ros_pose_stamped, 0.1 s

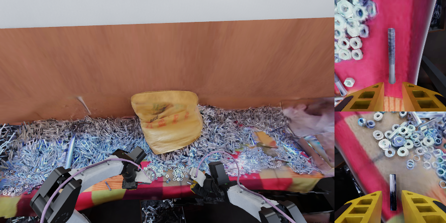R 241 -141 342, 28 60 -75, 90 -43 0, 23. L 226 161 350, 0 -5 -100, -99 -11 0, 20. Camera -63 -19 1189, 69 3 -73, 6 -100 1
right_pose: {position: {x: 0.2411, y: -0.1413, z: 0.3416}, orientation: {x: -0.791, y: -0.501, z: -0.296, w: 0.188}}
right_gripper: {position: 0.0228}
left_pose: {position: {x: 0.2257, y: 0.1605, z: 0.3496}, orientation: {x: 0.746, y: -0.666, z: 0.017, w: 0.016}}
left_gripper: {position: 0.0204}

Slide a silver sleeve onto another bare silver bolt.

right_pose: {position: {x: 0.2417, y: -0.1420, z: 0.3396}, orientation: {x: -0.790, y: -0.501, z: -0.297, w: 0.189}}
right_gripper: {position: 0.0183}
left_pose: {position: {x: 0.2254, y: 0.1607, z: 0.3496}, orientation: {x: 0.746, y: -0.666, z: 0.016, w: 0.016}}
left_gripper: {position: 0.0206}
